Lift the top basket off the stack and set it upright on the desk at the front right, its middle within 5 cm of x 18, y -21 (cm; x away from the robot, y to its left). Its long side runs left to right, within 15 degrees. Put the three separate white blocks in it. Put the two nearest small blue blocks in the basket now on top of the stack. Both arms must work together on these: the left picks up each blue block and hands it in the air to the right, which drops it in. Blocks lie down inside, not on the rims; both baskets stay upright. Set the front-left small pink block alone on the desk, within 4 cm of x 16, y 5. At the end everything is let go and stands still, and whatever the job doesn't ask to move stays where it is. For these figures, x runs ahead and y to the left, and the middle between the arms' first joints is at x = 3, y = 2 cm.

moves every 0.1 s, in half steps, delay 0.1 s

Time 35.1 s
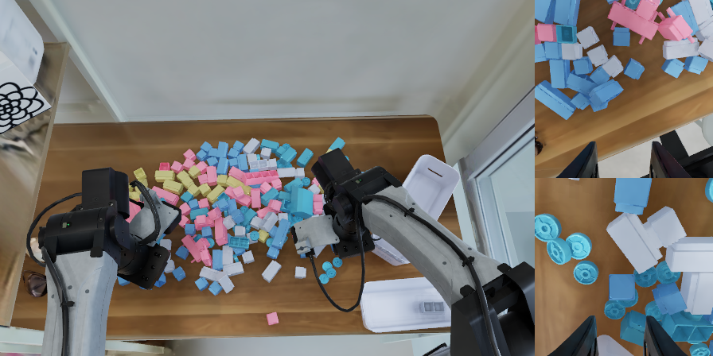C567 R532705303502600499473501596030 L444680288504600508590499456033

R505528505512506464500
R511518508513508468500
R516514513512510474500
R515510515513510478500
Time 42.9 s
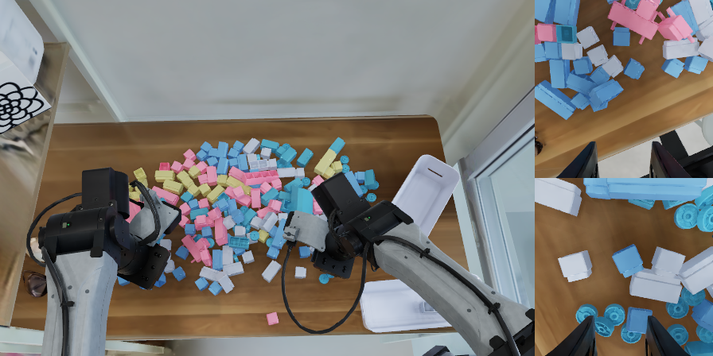C567 R522703296477597507530500595033 L444680288504600508590499456033

R480502467502474511500
R483508472502478509500
R485512472501480506500
R486514470501480506500
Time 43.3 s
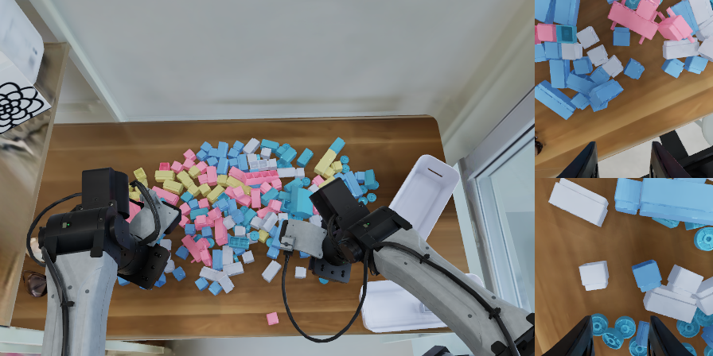C567 R519703294472596505521501598034 L444680288504600508590499456033

R483514472501480506500
R485516472501482506500
R487514473501484504500
R493512476500486502500
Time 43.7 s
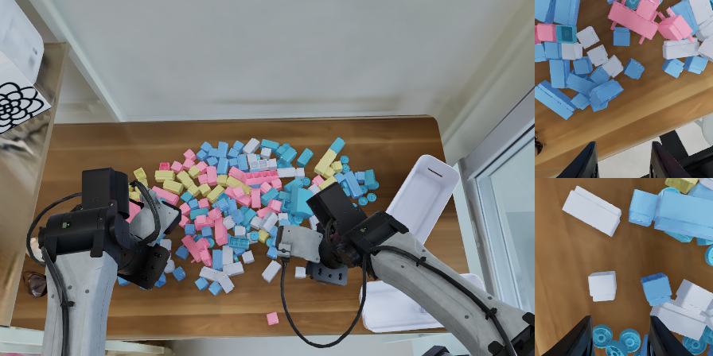C567 R517705293469595505515500599034 L444680288504600508590499456033

R496510479500490502500
R498508481500490502500
R498508481498492502500
R498508479498492500500
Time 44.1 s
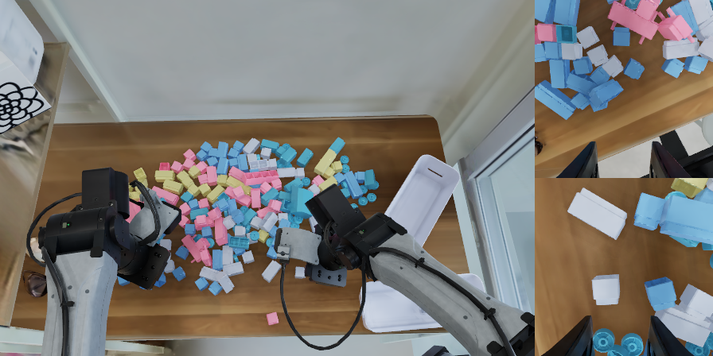C567 R516705292468595504513500599034 L444680288504600508590499456033

R499506484500494500500
R500502492
hold
hold
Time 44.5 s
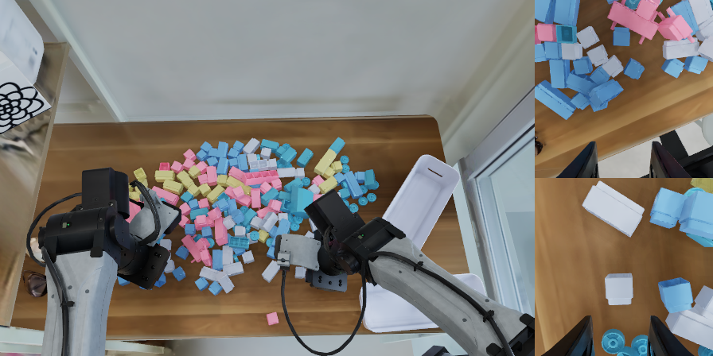C567 R516706290468595503510501599034 L444680288504600508590499456033

hold
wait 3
R498514500500498500500
R494526499
R497524495
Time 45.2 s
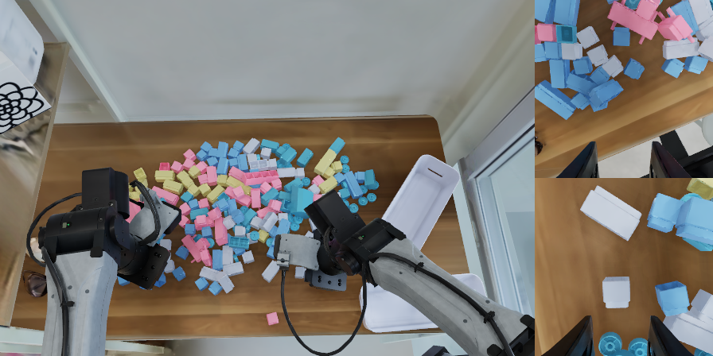C567 R515706290467594504510499600034 L444680288504600508590499456033

R499530494495496497500
R499534496495496497500
R499536496495496497500
R499532494495498497500
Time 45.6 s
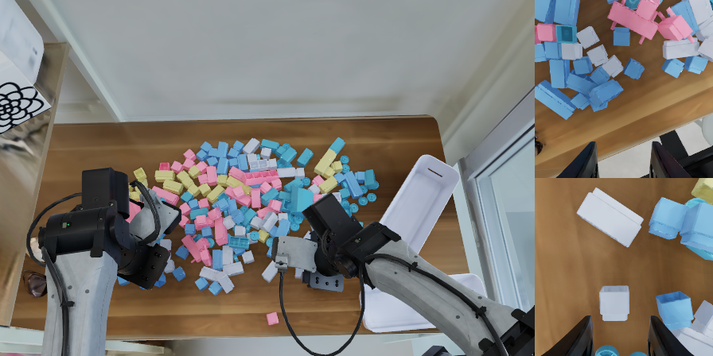C567 R514709290466594504508498600034 L444680288504600508590499456033

R499524494495498497500
R497524493495500497500
R495524495495500497500
R493526496495500495500
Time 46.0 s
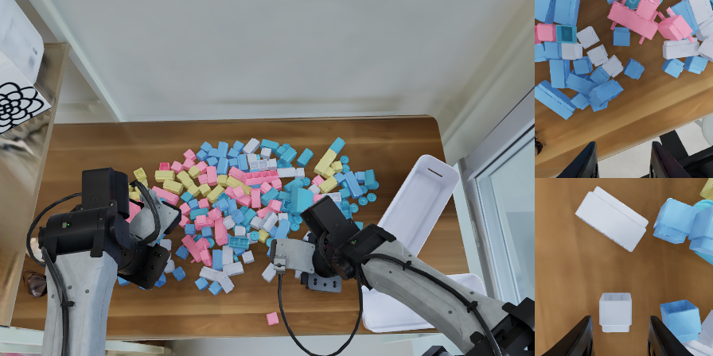C567 R513712290466594504506498600034 L444680288504600508590499456033

R497524495493502494500
R501520496495502495500
R502514500495504497500
R502514498495504497473
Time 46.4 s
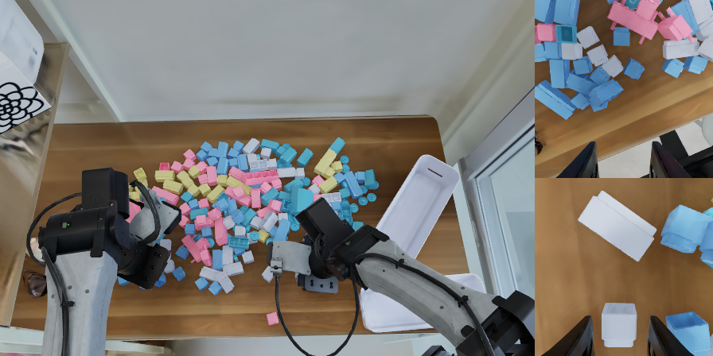C567 R512713290466594503505498600034 L444680288504600508590499456033

R504514499495504495473
R504512499495504497488
R504512499495504495490
R504512499495504495490
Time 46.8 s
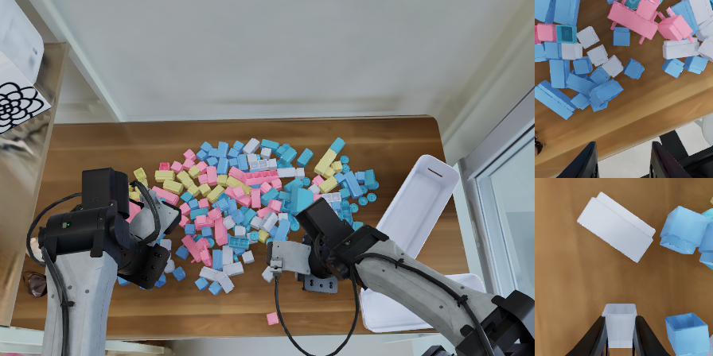C567 R512713290466594503505498600018 L444680288504600508590499456033

R504512499495504497490
R504512499495502495490
R504512499495502495490
R504512499495502495490
R504512499497502495490
R504512499497502495490
R507512497497502495490
R506512499497502495490
R507512497497502495490
R505494503498502498490
R507476508500502498490
R515452505
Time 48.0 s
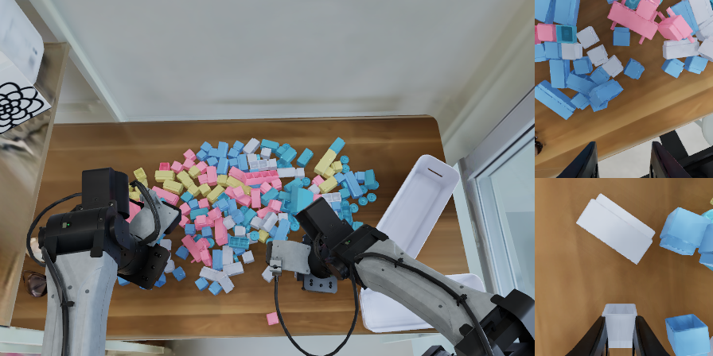C567 R512713290466594502505499600018 L444680288504600508590499456033

R521430508
R532398511510498502490
R542376513512494502490
R560380504514490503490
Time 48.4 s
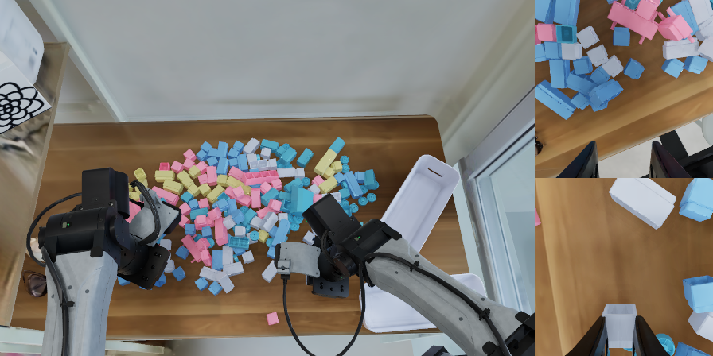C567 R518705285472596496506506600018 L444680288504600508590499456033

R572394499514488501490
R577426494514486501490
R575450495516486503490
R577468492514484501490
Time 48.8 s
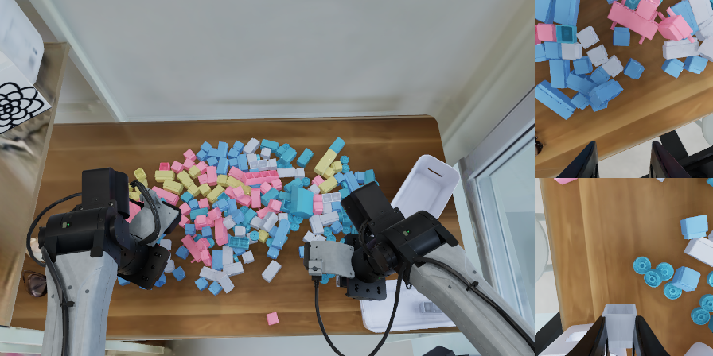C567 R531692282474596496505506600018 L444680288504600508590499456033

R553478493512486502490
R554488485508486500490
R566494475506486499490
R582494470506488499490
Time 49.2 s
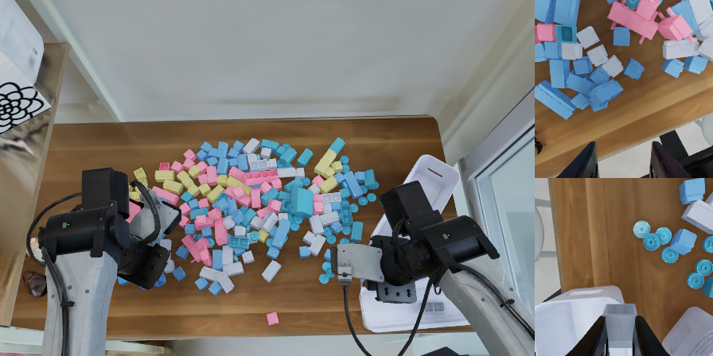C567 R541689280474597498502503600018 L444680288504600508590499456033

R559494480508486500490
R557502479506484499490
R565512475505484497490
R569514472505484497490
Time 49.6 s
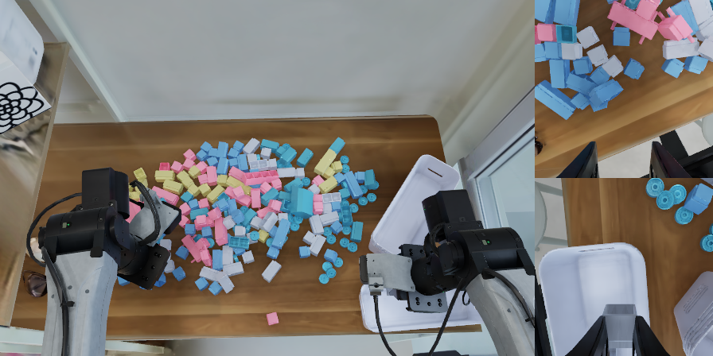C567 R553689277475597498501503600018 L444680288504600508590499456033

R557534479507482497490
R546556483507484497490
R535562487505486497490
R525554489503488496490
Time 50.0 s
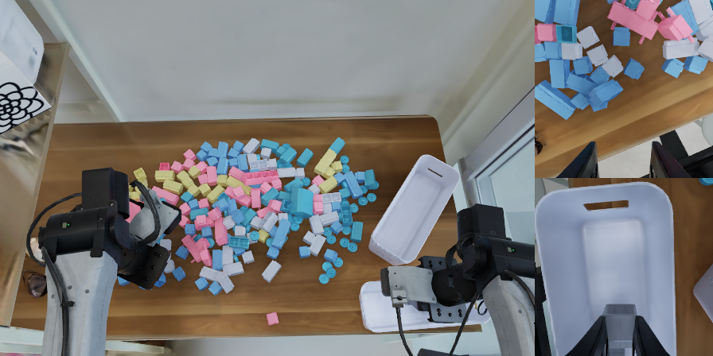C567 R561697274474597498499502600018 L444680288504600508590499456033

R518548493503490496490
R514542493501494496490
R512534492
R511528494
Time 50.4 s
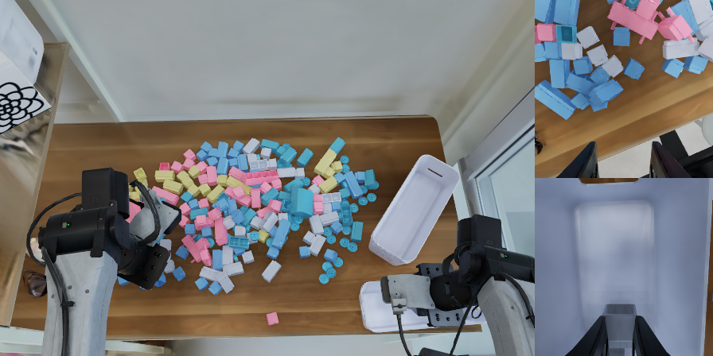C567 R563705273475597498495501600018 L444680288504600508590499456033

R511522496
R509520496
R509518496
R509518496
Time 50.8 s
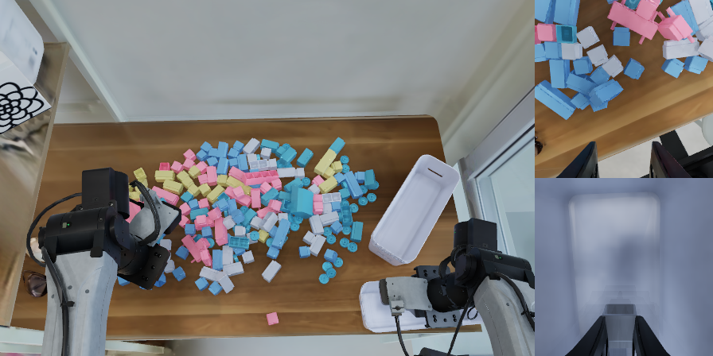C567 R563709273475597498494501600018 L444680288504600508590499456033

R511518496
R511512496
R509506496500498498514
R509502498501498496513
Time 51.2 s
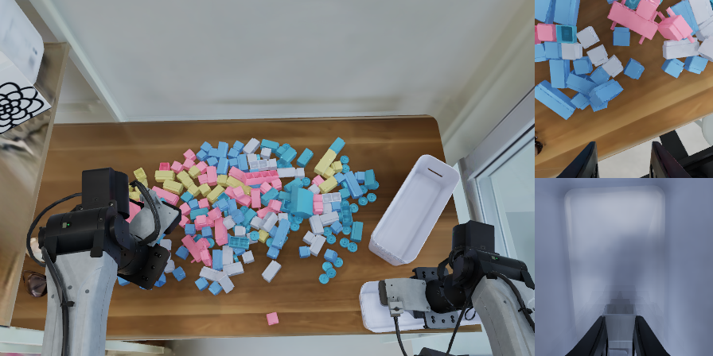C567 R563711273475597498494501600019 L444680288504600508590499456033

R509502498501498496510
R509502498
R507502497
R506502499
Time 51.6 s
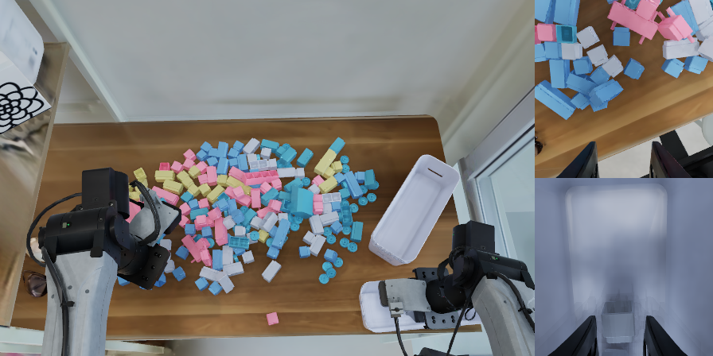C567 R564711273475597497494501600030 L444680288504600508590499456033

R504500499
hold
hold
hold
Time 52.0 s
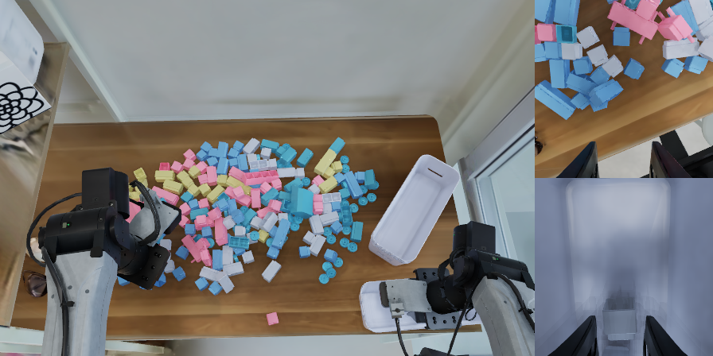C567 R564712273476597497493501600030 L444680288504600508590499456033

hold
hold
hold
hold
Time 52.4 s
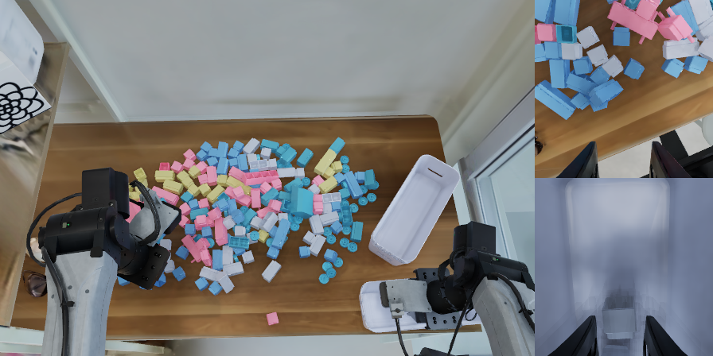C567 R565711273476597498493501600030 L444680288504600508590499456033

hold
R505466503
R509430506
R503400525506496501500
R493392542510490500500
R464422544508480502500
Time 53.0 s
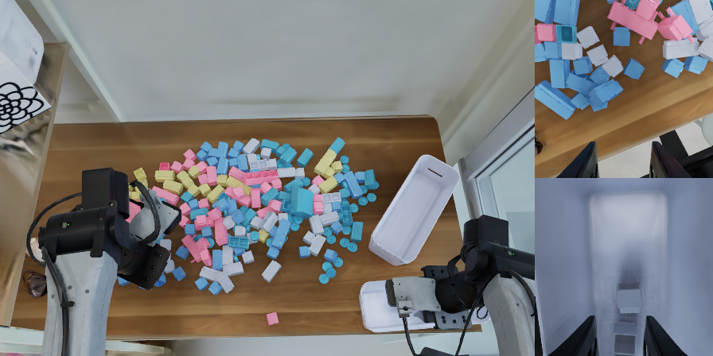C567 R565701272476597495494504600030 L444680288504600508590499456033

R438454544505472503500
R429476536499476504500
R421484535499480506500
R417486538501482506500
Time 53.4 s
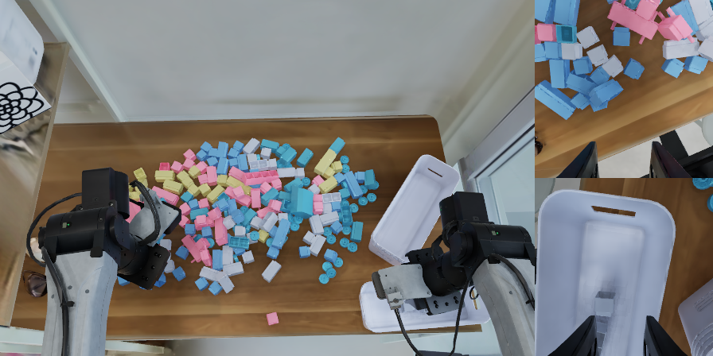C567 R557695277477597492475502597030 L444680288504600508590499456033

R410488540498480508500
R432488531498488508500
R430490532498488508505
R420490532500482508505
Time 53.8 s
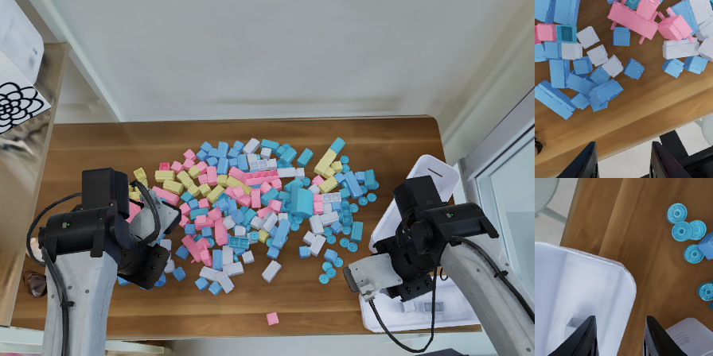C567 R546695281478597488463503593031 L444680288504600508590499456033

R406492538498476508500
R423492529498484508500
R421492528498484508500
R414494529498480510500
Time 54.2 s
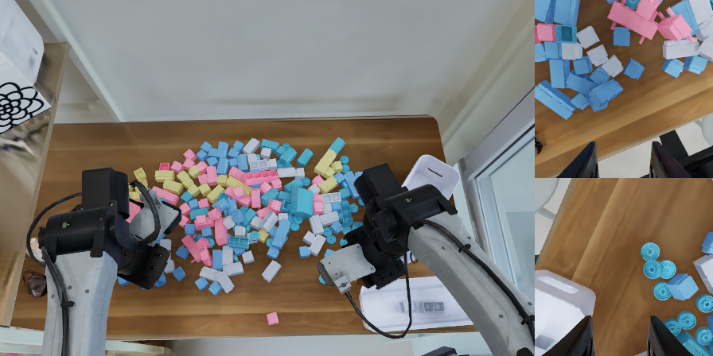C567 R535695285478596484450503587034 L444680288504600508590499456033

R401496533498474510500
R424496521498482508500
R423496519498480508500
R414498521498476510500
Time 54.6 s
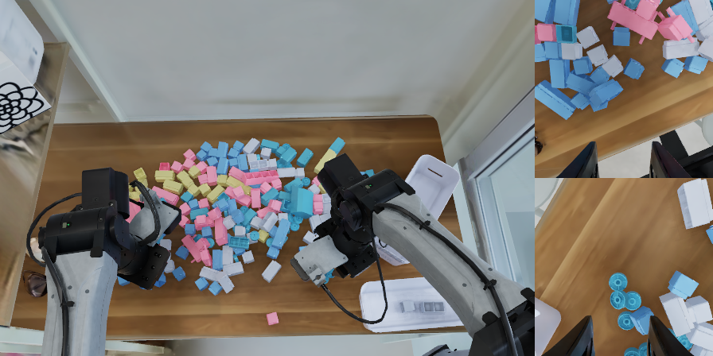C567 R524696289479596480440503580034 L444680288504600508590499456033

R399502524498470510500
R423502515498478510500
R428504512498478510500
R429508510498480508500
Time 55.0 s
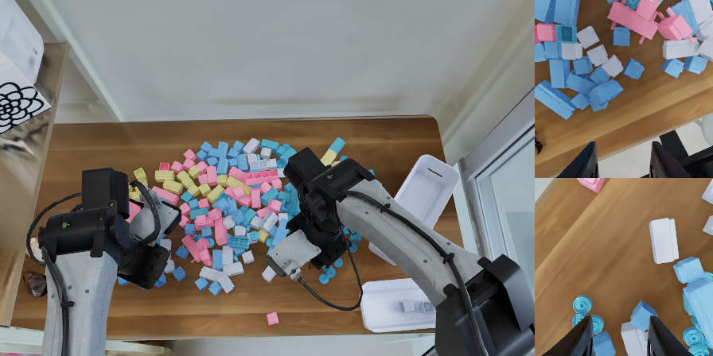C567 R513697292480595477431503572034 L444680288504600508590499456033

R425512509498478508500
R434512505496480507500
R448514504498486508500
R459516500498490508500
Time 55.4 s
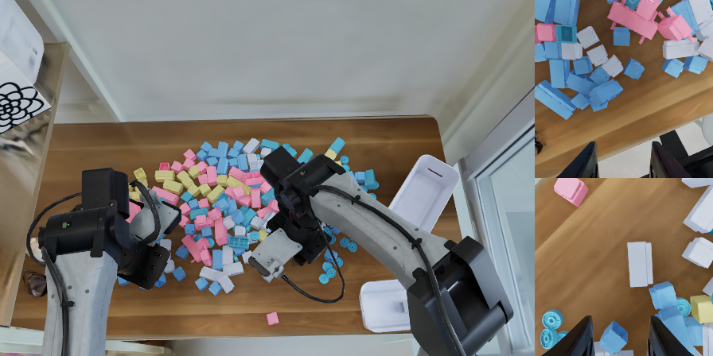C567 R505700294482595474424503565034 L444680288504600508590499456033

R467518493499494506500
R471518490497494505500
R474520486495496503500
R479526483494496501500
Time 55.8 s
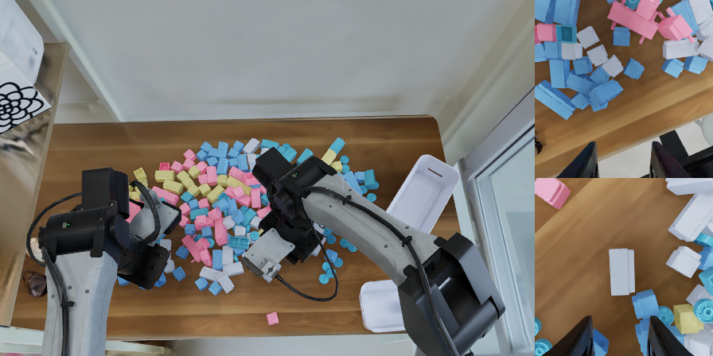C567 R502701295480595476423499563034 L444680288504600508590499456033

R479528481492496500500
R481526482492496500500
R485520483492498500500
R487514483494498501500
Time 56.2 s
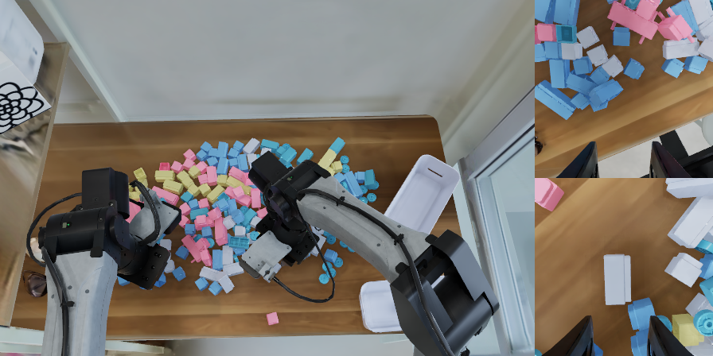C567 R501704295480595476422499562034 L444680288504600508590499456033

R487512485494498501500
R487510485494498501500
R486508487494498501500
R486508487494498501500
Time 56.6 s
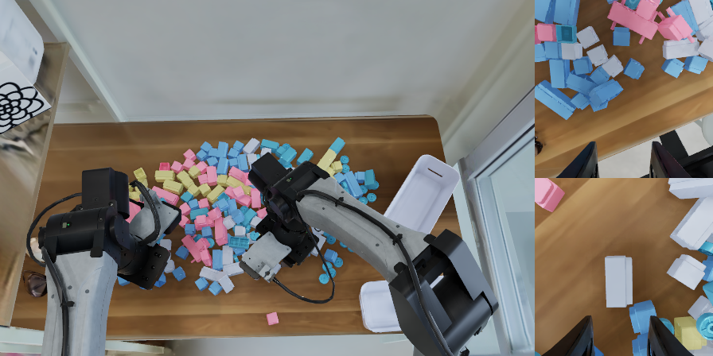C567 R501704294480595476421500562034 L444680288504600508590499456033

R488508489
R493504494
R496500499
hold
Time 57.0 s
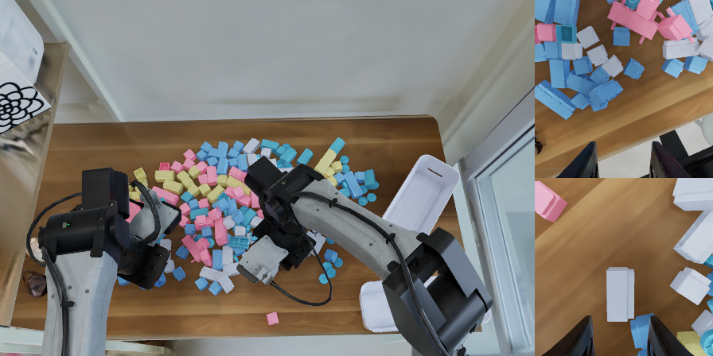C567 R499706292481594473421501561034 L444680288504600508590499456033

hold
hold
R496512499
R495524495
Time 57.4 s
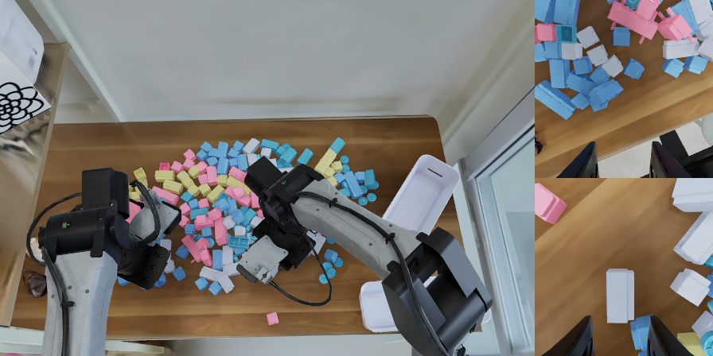C567 R499706293480594473421501561034 L444680288504600508590499456033

R498524491
R504528482
R503528486
R503528484
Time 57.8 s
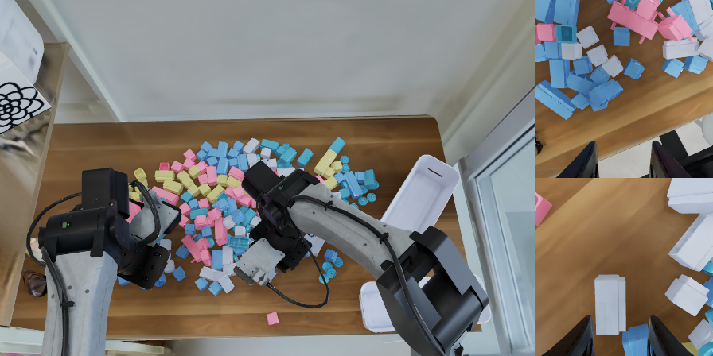C567 R497709292479594474421499561034 L444680288504600508590499456033

R505524485
R505518487
R502516488
R501516486
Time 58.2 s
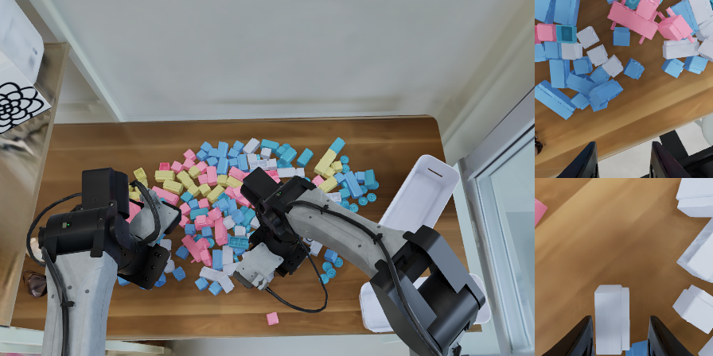C567 R497712291479594474421500561034 L444680288504600508590499456033

R501518484
R501516484
R502512488
R506508491
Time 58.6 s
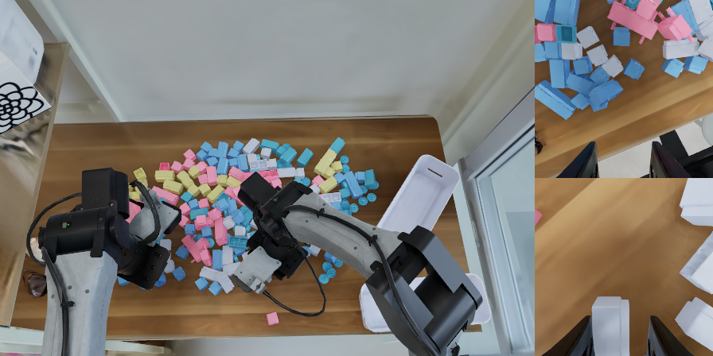C567 R496714290479594474421500561034 L444680288504600508590499456033

R506506493498500498473
R506506493498500498473
R506506493498500498488
R507506495498500498490
